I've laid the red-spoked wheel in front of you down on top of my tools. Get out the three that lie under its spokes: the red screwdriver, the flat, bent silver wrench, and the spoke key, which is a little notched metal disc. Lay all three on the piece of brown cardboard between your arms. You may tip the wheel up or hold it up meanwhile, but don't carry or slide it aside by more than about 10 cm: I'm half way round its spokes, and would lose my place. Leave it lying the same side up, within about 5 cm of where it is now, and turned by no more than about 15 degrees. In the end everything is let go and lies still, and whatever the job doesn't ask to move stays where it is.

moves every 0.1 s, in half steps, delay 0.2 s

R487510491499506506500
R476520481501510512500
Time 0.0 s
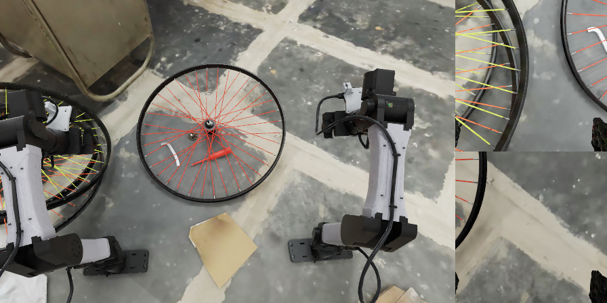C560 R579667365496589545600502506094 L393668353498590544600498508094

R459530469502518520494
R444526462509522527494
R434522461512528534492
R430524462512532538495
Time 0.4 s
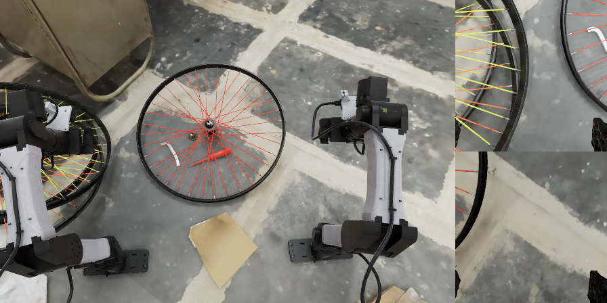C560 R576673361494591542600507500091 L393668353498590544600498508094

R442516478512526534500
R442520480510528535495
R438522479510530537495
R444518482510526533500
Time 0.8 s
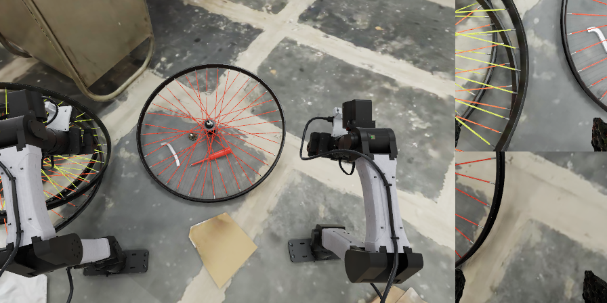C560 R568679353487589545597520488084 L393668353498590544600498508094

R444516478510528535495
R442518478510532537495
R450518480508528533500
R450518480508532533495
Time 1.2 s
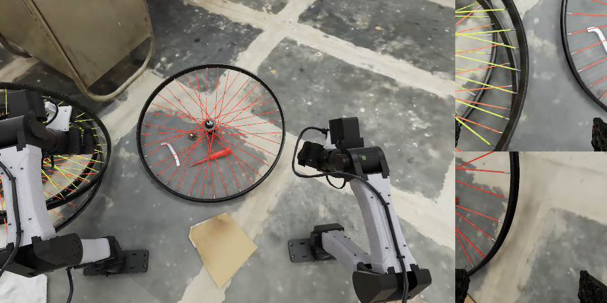C560 R559685347480586548591534478078 L393668353498590544600498508094

R452520483510536533495
R459518485509532529500
R461518486509536531495
R457520489510542535495
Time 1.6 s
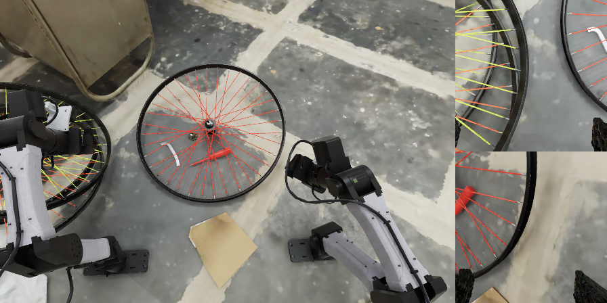C560 R549691340471582550583547470072 L393668353498590544600498508094

R459520489509536531500
R460526494509540531495
R459526504510544533495
R456534501510540533500
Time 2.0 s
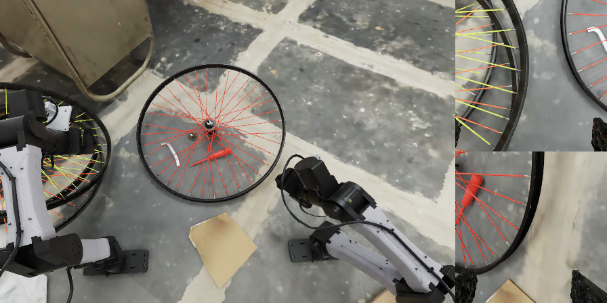C560 R542698334466578553573557463067 L393668353498590544600498508094

R466532518511538529500
R474524533511534525500
R478520538512526521500
R476518534510518517500
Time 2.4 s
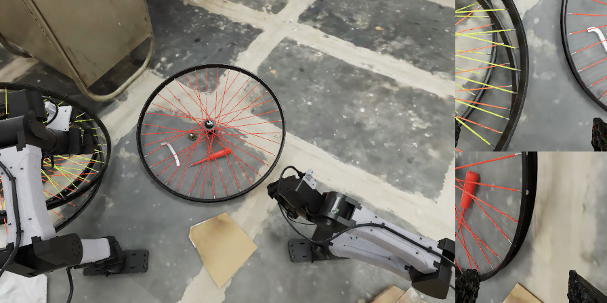C560 R536707332466575557562563454064 L393668353498590544600498508094

R481508526509512513500
R483502524509508511500
R487500523509506509500
R490506521508506505500
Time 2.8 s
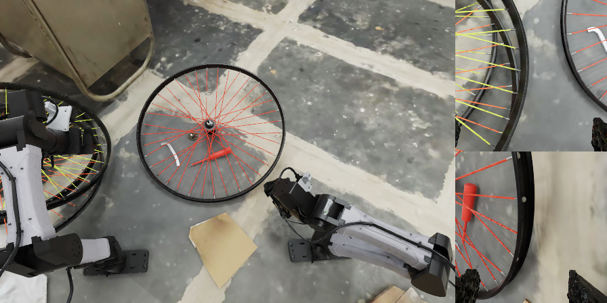C560 R533712335466572560555567450064 L393668353498590544600498508094

R492508519506504503500
R494508521506504503500
R496506522506504505500
R494506519506502503500
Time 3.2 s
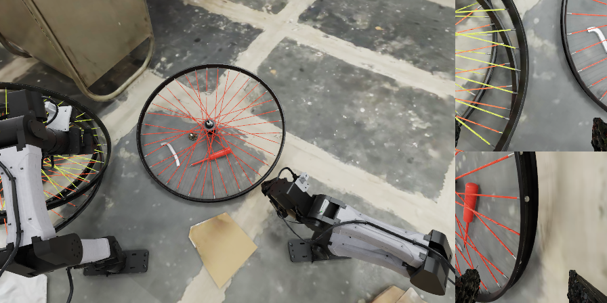C560 R532714336466571561554568450064 L393668353498590544600498508094

R493502513506500503500
R491498509506498503500
R493494507506498503500
R495494506
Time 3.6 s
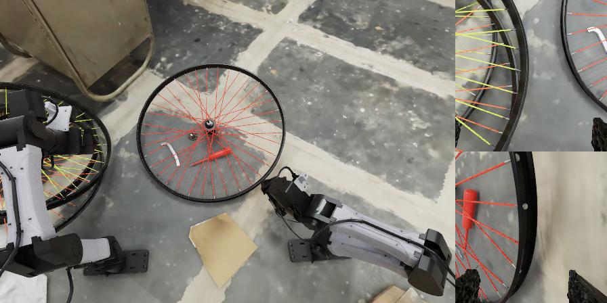C560 R532716338467571562552569450064 L393668353498590544600498508094

R498496504
R498496504
R498496504
R498496504
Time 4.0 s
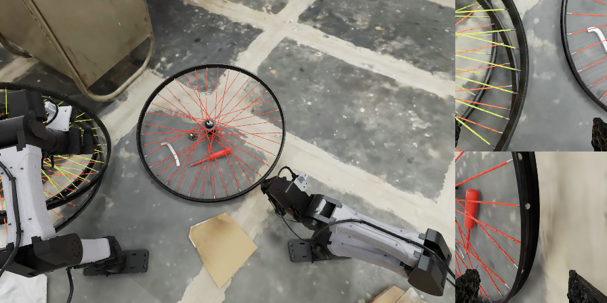C560 R531716338466570563552569450064 L393668353498590544600498508094

R498494504
R498494504
R498494504
R498496504
R498496504
R498496504
R498496504
R498496504
R498496504
R500498502
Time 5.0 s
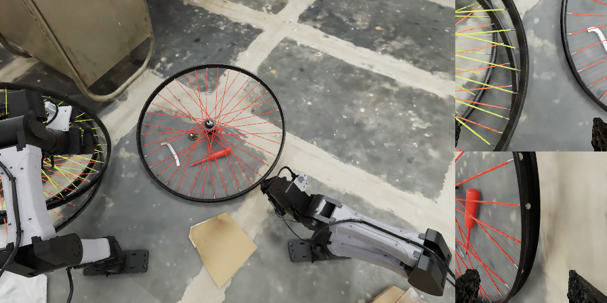C560 R531716338466570563552570450064 L393668353498590544600498508094

hold
hold
hold
hold
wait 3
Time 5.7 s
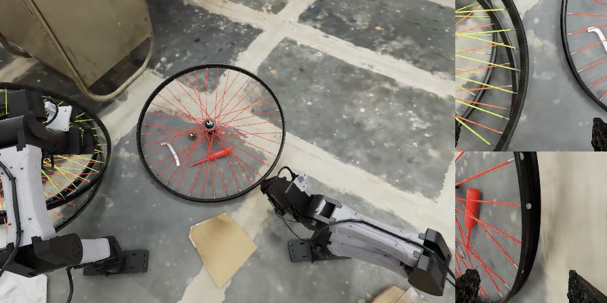C560 R531716339466570563552570451064 L393668353498590544600498508094

R494514515
R489530527
R483542540
R475548544
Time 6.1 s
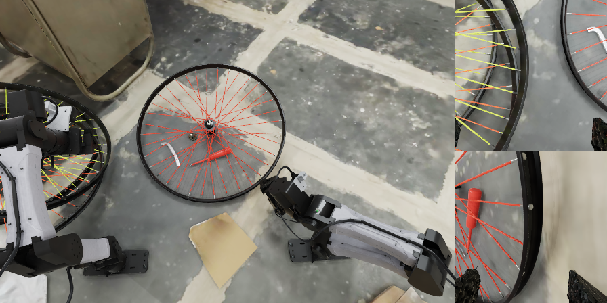C560 R531717340466569564552570451064 L393668353498590544600498508094

R467536543501494508500
R463524540503492510500
R464512534505492513500
R466506531505492513500
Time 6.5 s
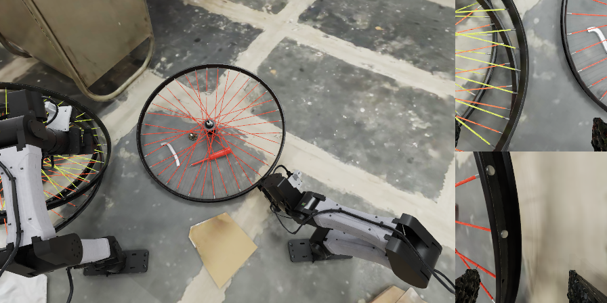C560 R531728345472573562555566448064 L393668353498590544600498508094

R469504525507492513500
R471502523510492515500
R471502523512492515500
R471500525512494515500
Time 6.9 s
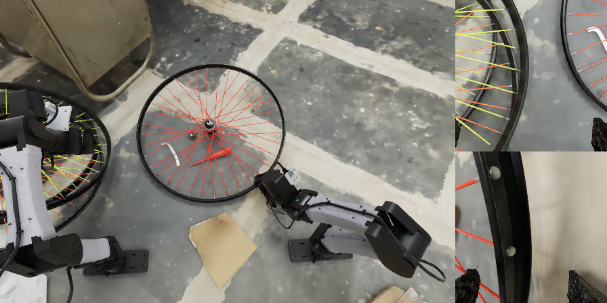C560 R528730350468571563554568451064 L393668353498590544600498508094

R469498527512494515495
R471502523512494515495
R476504521510494515500
R478506518509494513500
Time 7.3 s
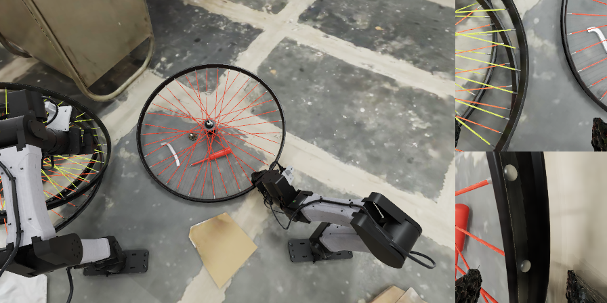C560 R525731354464564568551574457061 L393668353498590544600498508094

R485506510505494509500
R490508501501494506500
R491502505495494506495
R489496511493494505495
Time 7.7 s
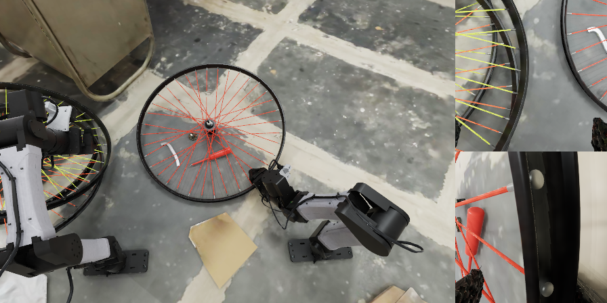C560 R522731357460557571547580462059 L393668353498590544600498508094

R480478518489494507491
R472460521485492506491
R467438525479494508491
R467414529477494512491
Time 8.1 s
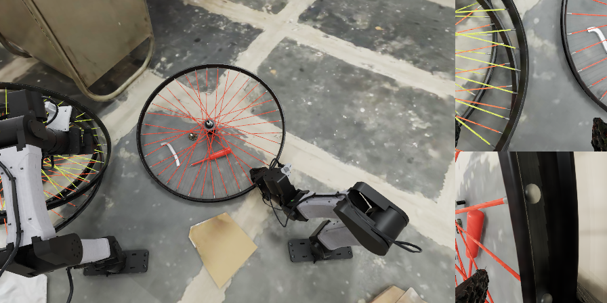C560 R523731358459559570546579460050 L393668353498590544600498508094

R471412527474496513491
R482424520470500513491
R494460501471500507491
R500488482474498503491
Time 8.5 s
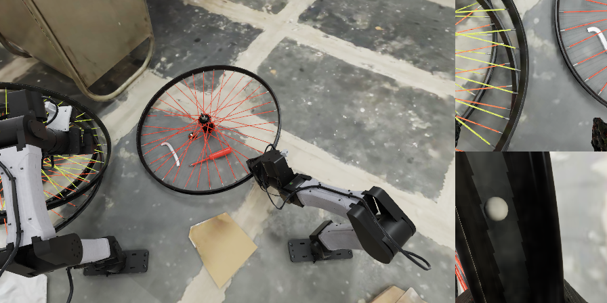C560 R519719365456562565544578455038 L393668353498590544600498508094

R501498476480498502491
R494490479486496502491
R485452492491496505491 L509506493502498500495
R482420502494496503491 L518514486504498500495
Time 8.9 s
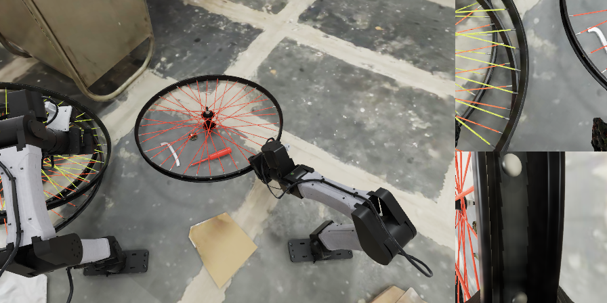C560 R520717365458568560543573448027 L393668353498590544600498508094

R477392510498494504491 L527522473508496501491
R472376513499496508491 L536518466514494504491
R470372517503496512495 L529508471518492504492
R467364523506496515495 L534514469520488504491
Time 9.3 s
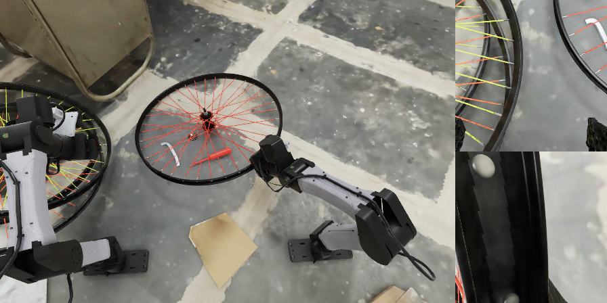C560 R521713364461574555547567443021 L397672350500591542600497507085

R463356526508496517495 L538524468520484504491
R459356530512496519506 L540528468518484504491
R456350533516496522500 L538524468522482504491
R454344537517496524500 L535524472524478505491
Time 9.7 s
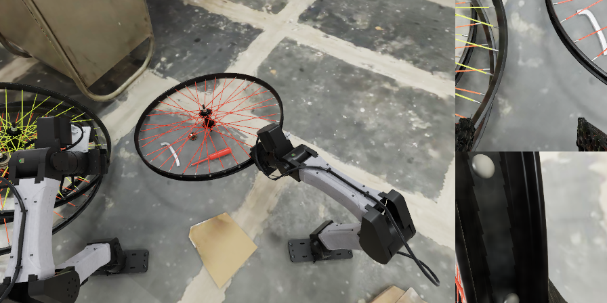C560 R520704364465579550550561439021 L405678342498588547600499506072

R454358537521496524500 L520516482520480502491
R453352539523496527500 L518516484520476502491
R456368535527496529500 L500504498518474502491
R453352543527496529500 L523516488518480502491
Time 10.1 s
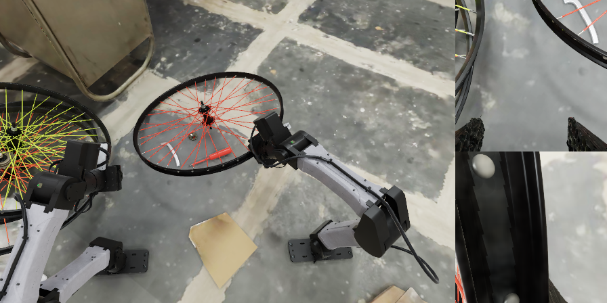C560 R519697365467582547552557436021 L413683336496585552600500507059

R453362541529496531500 L509506495516478500491
R453368541529496531500 L500502498514482500491
R449356543531496534500 L505506494516478500492
R451360543531496534500 L505506494514482502495
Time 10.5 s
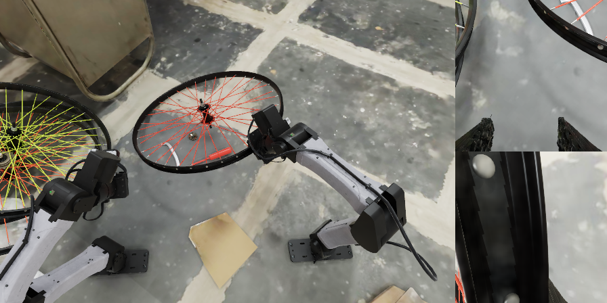C560 R519692366468584545553555435022 L418686333494583555600501509046

R451364541533496534500 L504504496512486501500
R449354545534498534500 L505510492514480502500
R451358543533498534500 L501510492512482503495
R453362543532498536500 L499508492510486503495
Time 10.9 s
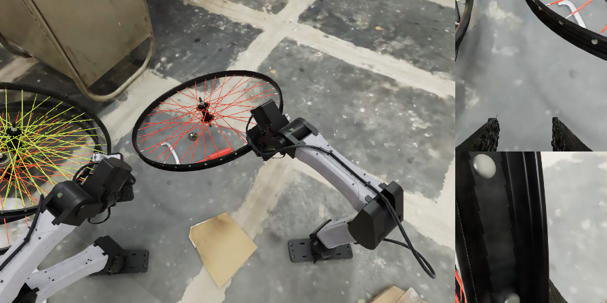C560 R518689366469584544553554435022 L421688332492581559599500513040

R451350547534498536500 L501512490512480503500
R451356545534498536500 L499512492510484505500
R451360543534498536500 L495514491507488509500
R449348547536498538500 L501520492509482509500
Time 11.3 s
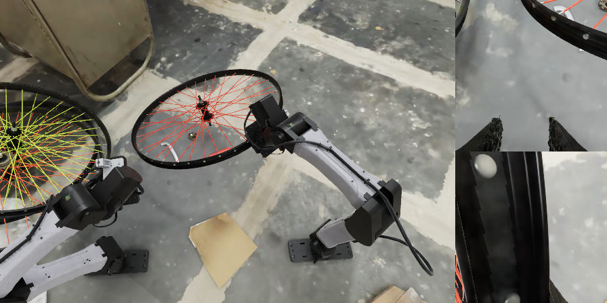C560 R517685368469585544554553435022 L426689331493578562599497515035

R451354545534498536500 L497516492509484509500
R453358543536498536500 L493514493507488511500
R449348547536498538500 L499518492511482509500
R451354545536498538500 L495512493511486509500
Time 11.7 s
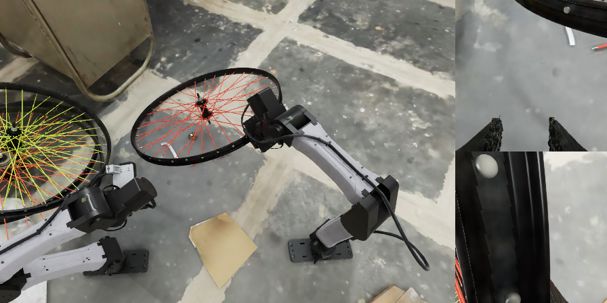C560 R516682369469585543554553435022 L431692329492577564599497516035

R453358543536498538500 L490510495507488511500
R449348545538498538500 L500518498511484511500
R451352545536498538500 L496512500511486511500
R453356543538498538500 L490508497509490511500
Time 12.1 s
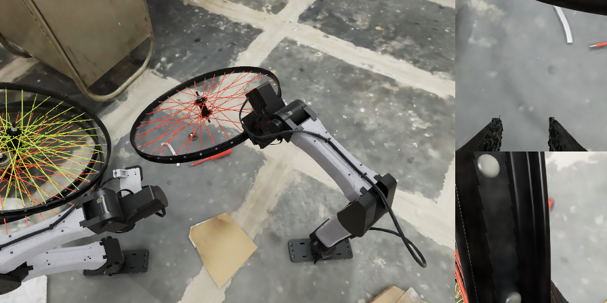C560 R515678370469585543554553435023 L434695328490576565598496519035

R451348547540500541500 L502516498513488511500
R451352543538500540500 L498510500513490511500
R453356541538500540500 L492506499511492511500
R455364539540500541500 L479500506509492511500
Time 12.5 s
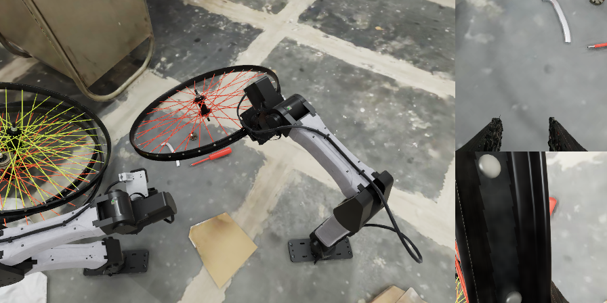C560 R514675372469585543554553435023 L438697327488574566598496522035

R451350545540500541500 L500506502513490509500
R453350545540500541500 L498506502513492509500
R455352543540500541500 L496504502511494509500
R458364538540500541500 L483496506509494509500
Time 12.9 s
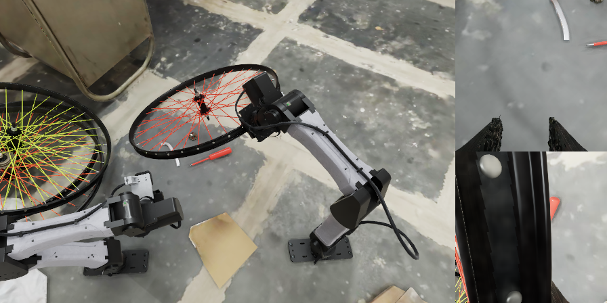C560 R513673373469585543554553435023 L441699326486573566597498524035

R453352543540500541500 L504506517513492507500
R455352543540500541500 L504506515513492507500
R455356541540500541500 L502504514513494507500
R460366538540500541500 L495494510511496505500
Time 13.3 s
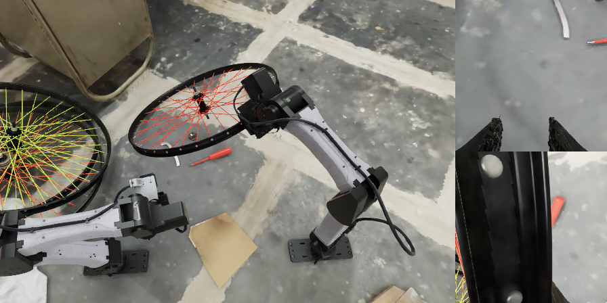C560 R512670374469585543554553435023 L442702327482573567597499526035

R455352543542500543506 L510504517515494506500
R455352543542500543500 L508506515513496507500
R455354541542500543500 L507504513513496507500
R455354539540500541500 L518506518515494506500
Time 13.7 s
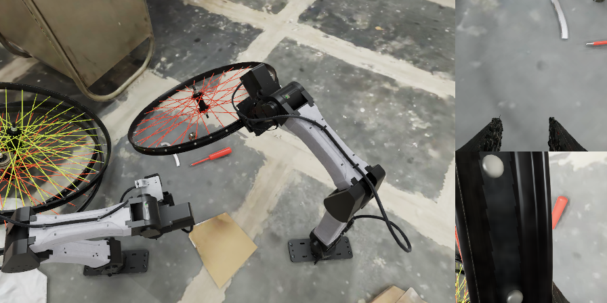C560 R511668375468584544554554435024 L445704328480571567596500528035

R456360537538500540500 L510502515513494506500
R458364536538500540500 L506500515511496507500
R460362538540500541500 L512498534514494504500
R455354541540500541500 L522508557516490504500
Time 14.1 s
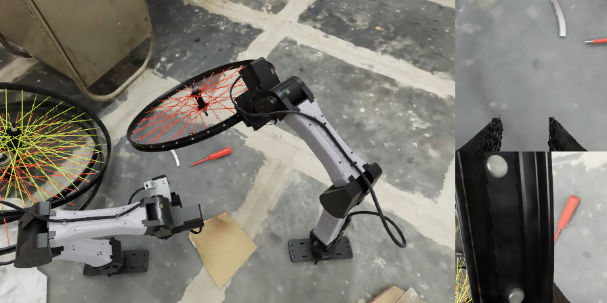C560 R509664377467583546553556437024 L448708329477570568595501531035

R455354541540500541500 L519506550513492506500
R460362538540500541500 L512494538512496503500
R462364536540500541500 L519490542514498504500
R460360538540500541500 L517496566513494506500
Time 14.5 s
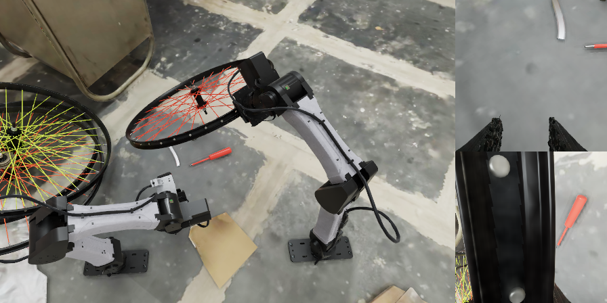C560 R508661378465581546552558437025 L450712333474569568594501535035

R460362536540500541500 L512496560511494507500
R458358538542500541500 L508500569511494507500
R462364534540500541500 L509490549510500505500
R460358538542500541500 L509496565510496505500
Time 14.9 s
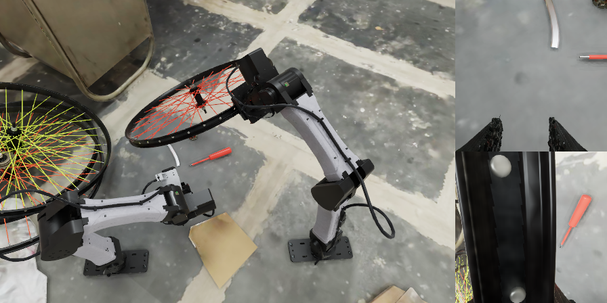C560 R507659379465581547552558438025 L453715340472568568592500538035

R462362534542500541500 L507490549509498507500
R462366532542500541500 L507498563509496507500
R466370531542500541500 L504502575507496509500
R468372531540500541500 L502508593507492507500
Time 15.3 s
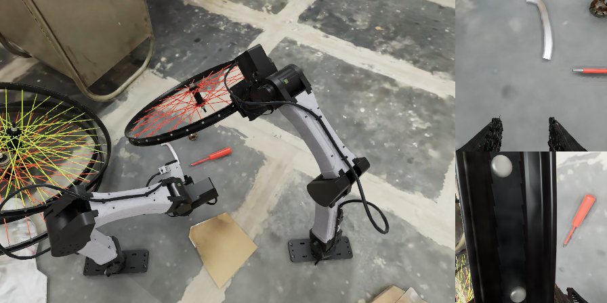C560 R506658380464581547552559438025 L454717346471568567591499541035

R468372531540500541500 L498510594507494507500
R466372531540500541500 L499508586507498507500
R467372529540500541500 L496506572507500507500
R467372529540500541500 L499502562506500505500
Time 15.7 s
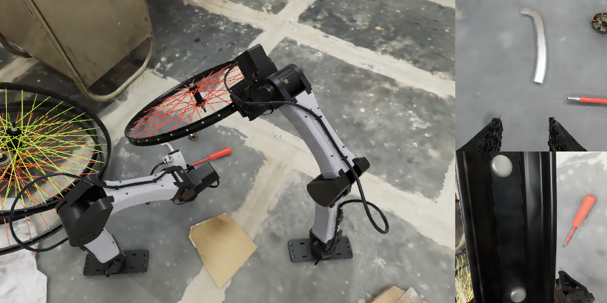C560 R506658380464581547552559438025 L453721360466567566589500546035

R467372529542500541500 L501496544506500505500
R467372529542500541500 L498496538506502505500
R466372531540500541500 L494498534
R466372531540500541500 L490500533
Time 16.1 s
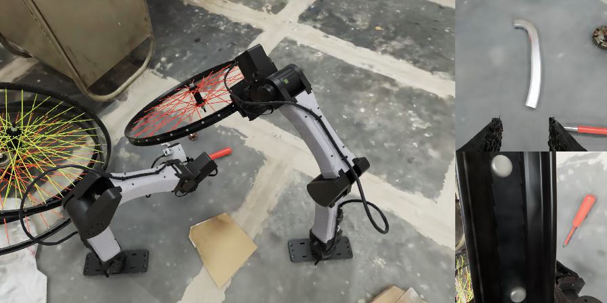C560 R506658380464581547552559438025 L453723366465566566589500546035

R467372529540500541500 L487506529
R467372529540500541500 L487508523
R467372529540500541500 L490510521
R467372529540500541500 L488512519
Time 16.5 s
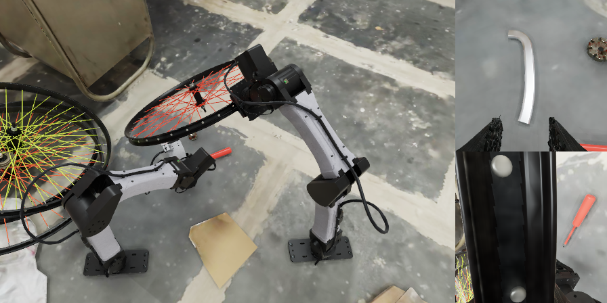C560 R506658380464581547552559438025 L452722370466565568589499545035

R467372529540500541500 L488512517
R467372529542500541500 L489510511
R468376531540500539500 L491510505
R469384529538500536500 L492510503497500506500
